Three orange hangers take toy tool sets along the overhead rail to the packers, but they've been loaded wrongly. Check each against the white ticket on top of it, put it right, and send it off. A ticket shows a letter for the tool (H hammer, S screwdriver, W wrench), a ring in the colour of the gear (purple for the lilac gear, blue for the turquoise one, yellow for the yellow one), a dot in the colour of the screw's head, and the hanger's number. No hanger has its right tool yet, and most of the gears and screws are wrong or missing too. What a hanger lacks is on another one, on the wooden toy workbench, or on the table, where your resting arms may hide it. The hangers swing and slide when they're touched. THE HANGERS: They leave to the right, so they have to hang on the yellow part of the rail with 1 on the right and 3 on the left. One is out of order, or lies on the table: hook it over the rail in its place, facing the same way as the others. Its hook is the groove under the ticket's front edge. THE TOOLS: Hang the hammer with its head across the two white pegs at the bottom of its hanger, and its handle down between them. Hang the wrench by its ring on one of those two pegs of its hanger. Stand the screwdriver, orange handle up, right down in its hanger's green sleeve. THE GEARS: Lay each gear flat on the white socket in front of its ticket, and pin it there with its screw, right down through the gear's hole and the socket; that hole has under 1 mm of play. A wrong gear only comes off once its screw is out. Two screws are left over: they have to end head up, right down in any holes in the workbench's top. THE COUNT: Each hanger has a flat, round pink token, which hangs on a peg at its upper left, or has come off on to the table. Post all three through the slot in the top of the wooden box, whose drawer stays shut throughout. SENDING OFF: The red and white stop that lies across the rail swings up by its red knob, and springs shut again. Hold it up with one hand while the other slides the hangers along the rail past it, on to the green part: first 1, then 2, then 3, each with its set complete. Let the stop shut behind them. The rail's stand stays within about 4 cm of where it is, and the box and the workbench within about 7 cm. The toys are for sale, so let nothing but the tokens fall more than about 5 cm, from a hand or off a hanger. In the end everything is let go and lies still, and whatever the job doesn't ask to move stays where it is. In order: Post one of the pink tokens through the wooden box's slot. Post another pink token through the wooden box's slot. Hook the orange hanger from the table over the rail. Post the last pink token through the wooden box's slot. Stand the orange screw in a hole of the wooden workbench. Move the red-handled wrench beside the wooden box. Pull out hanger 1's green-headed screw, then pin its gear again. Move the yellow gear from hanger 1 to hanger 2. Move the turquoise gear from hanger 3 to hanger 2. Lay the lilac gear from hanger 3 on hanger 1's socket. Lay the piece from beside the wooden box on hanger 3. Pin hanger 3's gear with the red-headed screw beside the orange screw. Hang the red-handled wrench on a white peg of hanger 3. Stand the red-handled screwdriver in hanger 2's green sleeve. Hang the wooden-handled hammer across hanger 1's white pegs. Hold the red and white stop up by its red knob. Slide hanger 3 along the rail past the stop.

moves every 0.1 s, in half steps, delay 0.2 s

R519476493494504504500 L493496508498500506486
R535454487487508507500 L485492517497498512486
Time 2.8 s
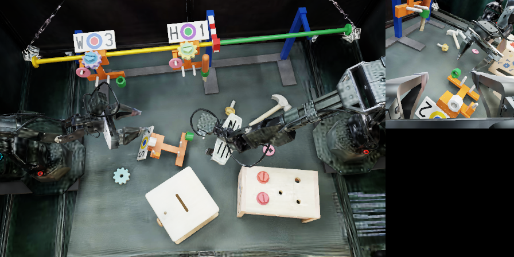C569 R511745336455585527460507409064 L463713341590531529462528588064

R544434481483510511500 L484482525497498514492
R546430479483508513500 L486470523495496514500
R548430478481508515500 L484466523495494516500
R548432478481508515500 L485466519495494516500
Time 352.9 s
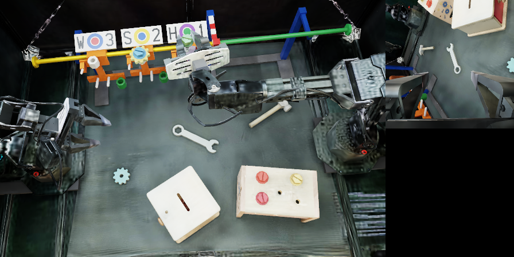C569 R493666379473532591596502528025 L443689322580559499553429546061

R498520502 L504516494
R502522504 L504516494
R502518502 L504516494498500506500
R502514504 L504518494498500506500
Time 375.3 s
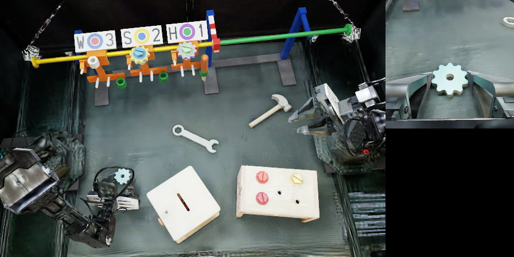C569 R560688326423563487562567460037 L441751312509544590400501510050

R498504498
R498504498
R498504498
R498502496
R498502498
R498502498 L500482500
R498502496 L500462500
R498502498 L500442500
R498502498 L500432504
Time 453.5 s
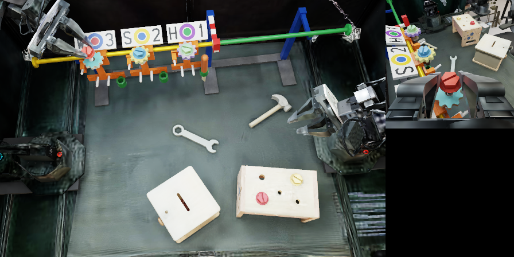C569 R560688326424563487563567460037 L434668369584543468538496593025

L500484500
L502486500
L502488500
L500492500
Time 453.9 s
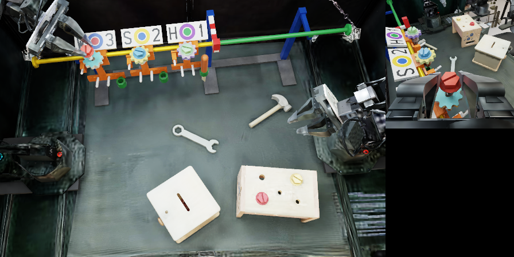C569 R560688326424563487563567460037 L434667369584543468538496592025

L500492500
L502492498
L502494500
L500494500
L500494500
L500494500
L500494500
L500494500
L500494500
L500494500
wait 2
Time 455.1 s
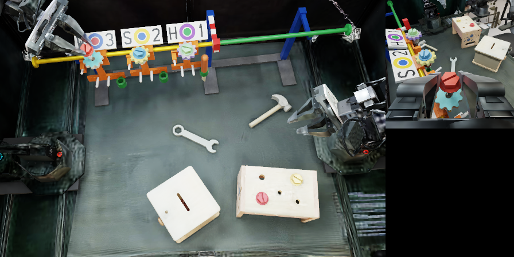C569 R560688326424563487563567460037 L434666369585542467538495592025

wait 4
L496496504493500491490
L493494508485502481490
L489494511478500476490
L489498509476502474490
L487498509474502472490
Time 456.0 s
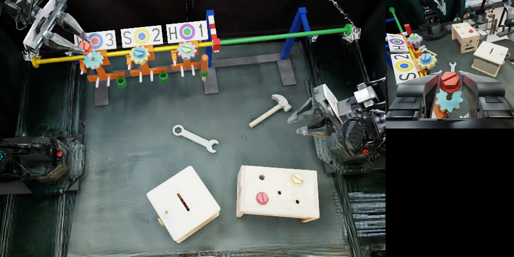C569 R560688326424563487563567460037 L433664370588533464538498592025

L489496509474502472490
L492500505483500481490
L496502502493500491490
L498504498
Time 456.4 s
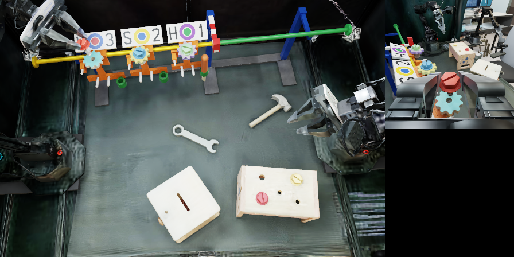C569 R560688326424563487563567460037 L432663372591515461539505592025

L498506498
L500504496
L498506498
L498506498
L498506498
L498506498
L498506498
L500504500
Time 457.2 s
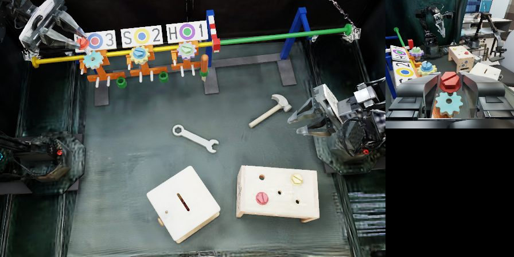C569 R560688326424563487563567460037 L432663372591513460539506592025

hold
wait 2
L504506496510500507490
L507508492517500515490
L511510489522500522490
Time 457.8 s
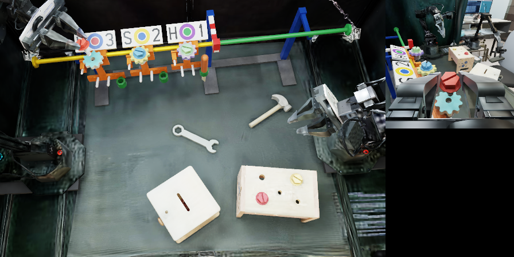C569 R560688326424563487563567460037 L431664372591514461539506592025

L515506487526502522490
L511500489521502516490
L511502491519500515490
L511502489523500518490
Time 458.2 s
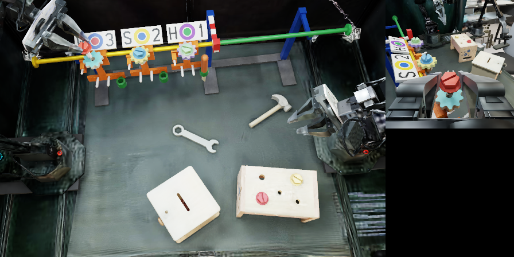C569 R560688326424563487563567460037 L433666371589528464538500593025

L511502491517502513490
L506496494512502507490
L504494496508502503490
L504492496506502502490
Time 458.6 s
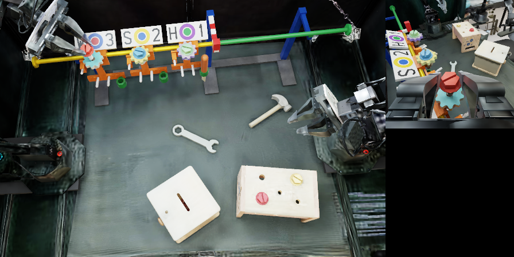C569 R560688326424563487563567460037 L433668370586537466538497593025

L504492496506502502490
L504492496
L504492496
L504492496
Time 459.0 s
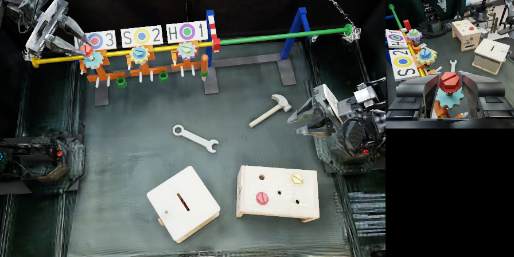C569 R560688326424563487563567460037 L433668370586538466538496592025

L504492498
L504492496
L504492496
L504494496
L504492496
L504494496
L504494496
L504492496
L504494496
L504494496
L504492496
L504492496
L504492496
L504492496
L504494496
L504494496
L502494498
L502494498
L502496498
L502496498
L502494496
L504494496
L504494496
L502496498
L502496498
L502496498
L502496498
L502496496
L502494498
L502496498
L502496498
L502496496
L502496498
L502496498
L502496498
L502496498
L502494498
L502496498
L502496498
L502496498
L502496498
L502496498
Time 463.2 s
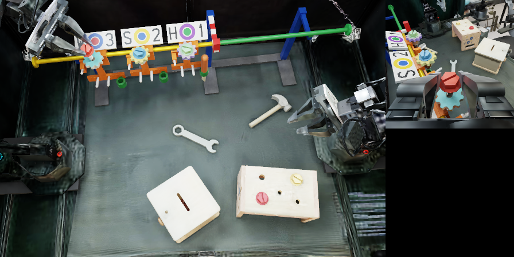C569 R560688326424563487563567460037 L434667369586539466539495592025

L502496498
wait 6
L500506500
L500512498
L500516498
L500520498
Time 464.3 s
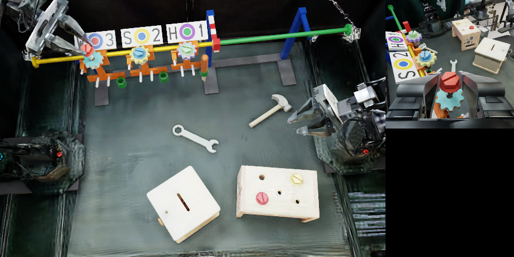C569 R560688326424563487563567460037 L434667369586540467538494592025

L500522498
L500522496
L500516498
L500510498
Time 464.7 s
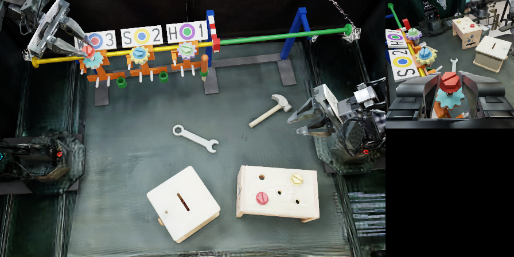C569 R560688326424563487563567460037 L434669369586540467538494592025

L500508498
L500508496
L500508498
L500508496
L500506496
L500508498
L500508496
L500508496
L500506498
L498508498
L500508498
L500506498
L500506500
L500506498
L500506498
L500506498
L500506498
L500506496
L500506498
L500508498
L500506498
L500506498
L500506498
L496506500
L494506502
L494506502
L494506502
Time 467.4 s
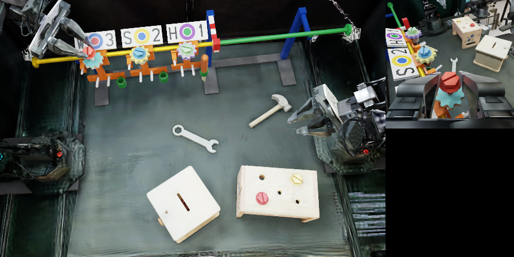C569 R560688326424563487563567460037 L434670369585540467539494592025

L496506502
L496506502
L496506502
L496506504
L496506504
L496506502
L496506502
L496506502
L498506502
L498504504
hold
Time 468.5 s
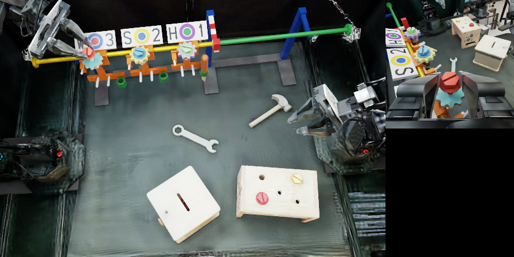C569 R560688326424563487563567460037 L434670369585540466539494592025

hold
hold
hold
L498500502
L500498500
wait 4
L500504502
L500510502
L502514502
L500512502
L500508502
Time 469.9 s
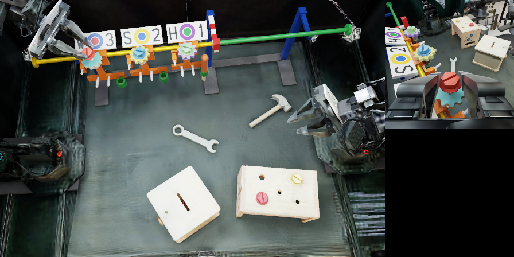C569 R560688326424563487563567460037 L433671369585539466539494592025

L500506500
L500504500
hold
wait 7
L500508500
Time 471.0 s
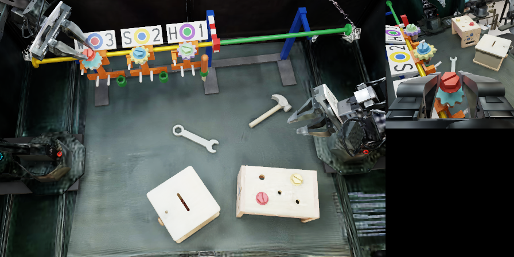C569 R560688326424563487563567460037 L433672370585539466539495592025

L500512500
L500512500
L500506500
hold
hold
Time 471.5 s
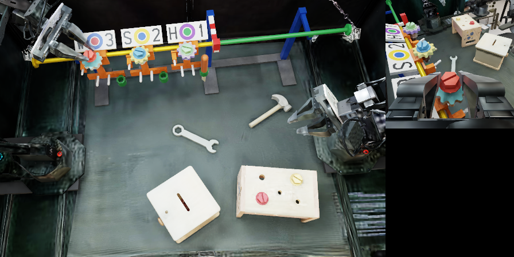C569 R560688326424563487563567460037 L433674370585540466539494592025

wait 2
L500508500
L500512500
L500514502
L500508502
hold
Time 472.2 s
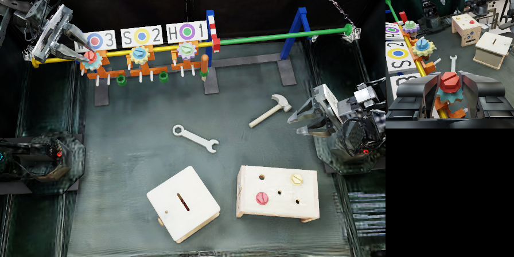C569 R560688326424563487563567460037 L433675370585540466539494592025

hold
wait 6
L500500500500500500514
L500500502500500500513
L500500500500500500511
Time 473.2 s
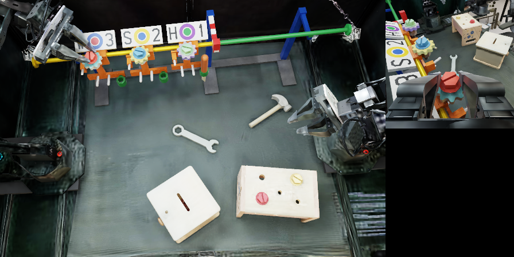C569 R560688326424563487563567460037 L433676370585540466539494592026

hold
hold
hold
hold
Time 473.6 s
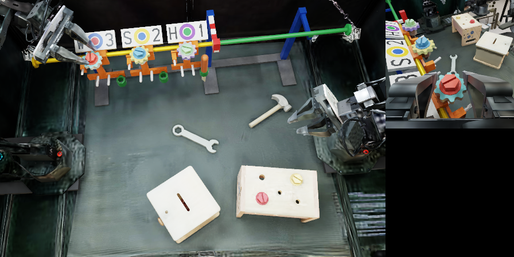C569 R560688326424563487563567460037 L433676370586539466539494592036

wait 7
L484484505
L467466512
L469466514
L479474512
L490480505500500504500
L492480501502502506500
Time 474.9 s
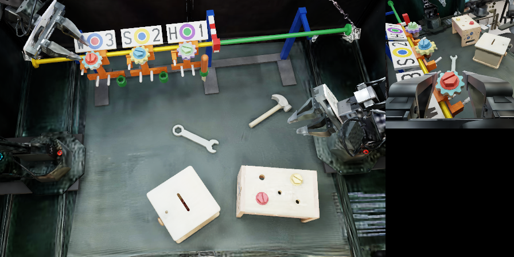C569 R560688326424563487563567460037 L429671371586539466539494592036

L519494485507502513500
L544510469510504521500
L563518457512506525500
L566526447510508523500
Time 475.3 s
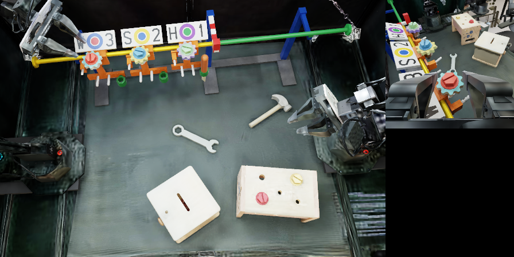C569 R560688326424563487563567460037 L431670370583545468539494592036

L562532449513506519500
L560534448513506519500
L541522463507504513500
L539528463505504510500
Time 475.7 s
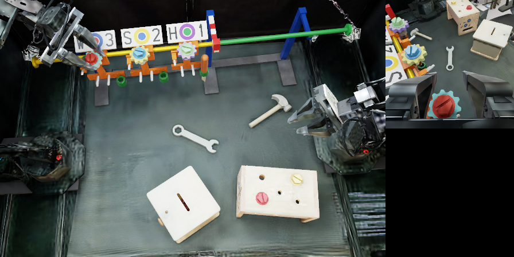C569 R560688326424563487563567460037 L442675362575558468544492590036

L541538457503502512500
L550544446505504514500
L537530459503504508500
L529536462503502508500
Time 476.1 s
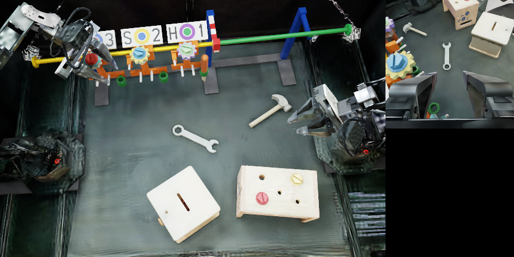C569 R560688326424563487563567460037 L449681355570564468546493588036

L527548460503500512500
L534558448505502514500
L523542462505502510500
L519544465505502508500
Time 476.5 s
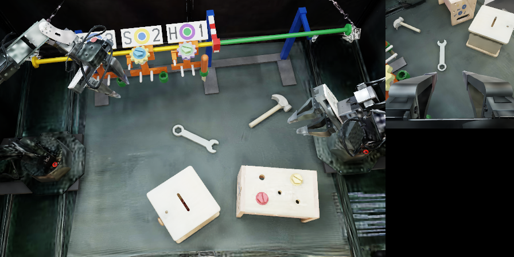C569 R560688326424563487563567460037 L454689348566569469547494588036

L521554465505498510500
L526568454505500514500
L517548467505500510500
L520550473505502510500
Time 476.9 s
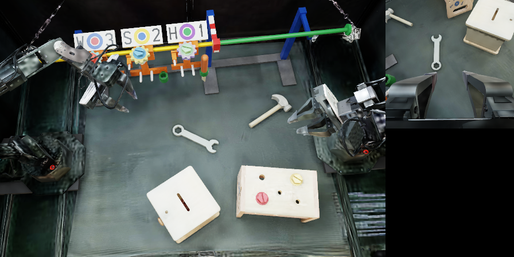C569 R560688326424563487563567460037 L458698342562573471547495588036

L526562478505500512500
L534574472505502512500
L524552480503502510500
L523554484503500510500
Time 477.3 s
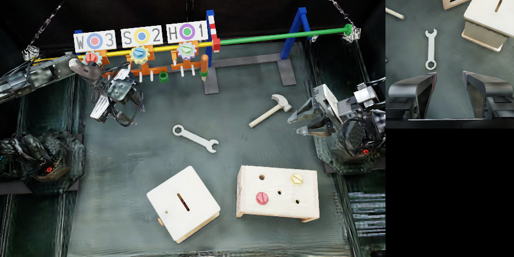C569 R560688326424563487563567460037 L462707338557578473548495587036

L529564486503498514500
L539574483505500516500
L527554486503500512500
L529550490505500510500
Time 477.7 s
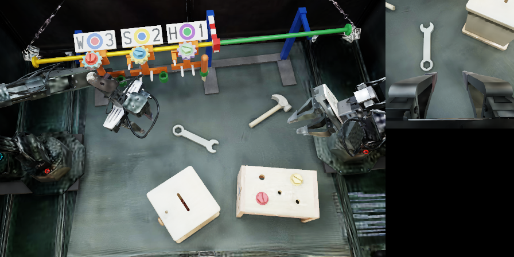C569 R560688326424563487563567460037 L467718336551582475548497588036

L535558493507498511500
L539562491507500511500
L535544493508502507500
L532532500506500504500
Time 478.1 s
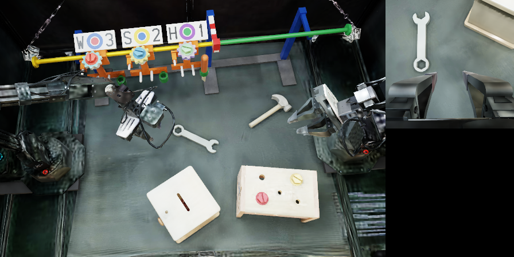C569 R560688326424563487563567460037 L471728334545586477547499588036

L532524504
L530522504
L528516504
L526510502
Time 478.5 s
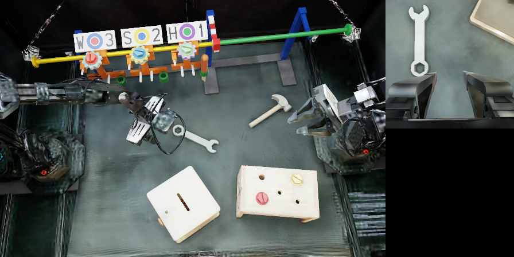C569 R560688326424563487563567460037 L475735335542588478546500589036

L524508500504504498500
L522506502
L522506500
L520506502504502498500
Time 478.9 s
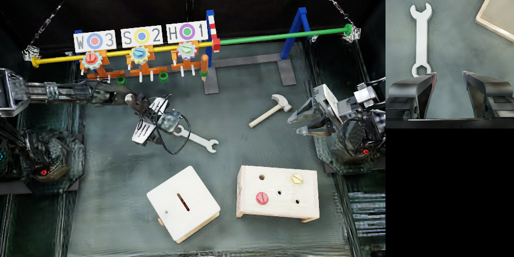C569 R560688326424563487563567460037 L477738335541588478546500589036

L520502502
L516498499
L512494497
L512492497
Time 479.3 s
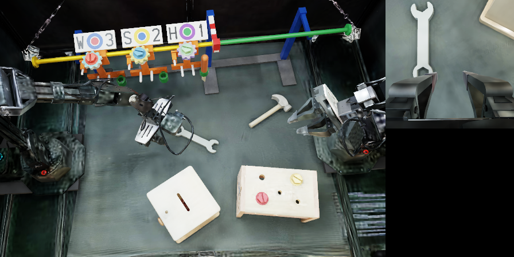C569 R560688326424563487563567460037 L478740336541589479546500589036

L510494497
L510492499
L510492499
L510492497
L510492497
L510492497
L512492497
L510492497
L510492497
L510492497
L510492497
L508494497
L508494499
L504494500
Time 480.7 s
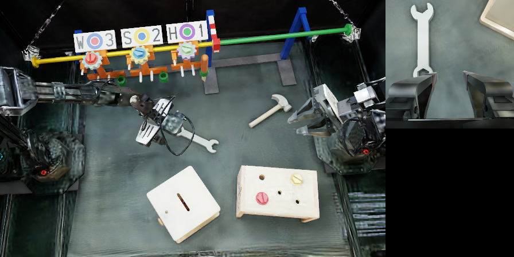C569 R560688326424563487563567460037 L479740336541589479547499588036

L504496500
L504496500
L504496500
L504496500
L504496500
L504496500
L504496500
L504496500
L517504509500500502500
L535512519
L542516525500498504500
L544516529
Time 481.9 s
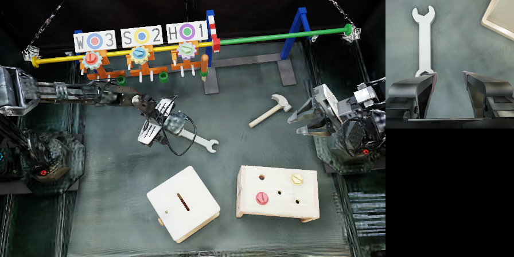C569 R560688326424563487563567460037 L482741336541589479548499588036

L528510524500496502500
L524508524
L526508524500496502500
L526508524
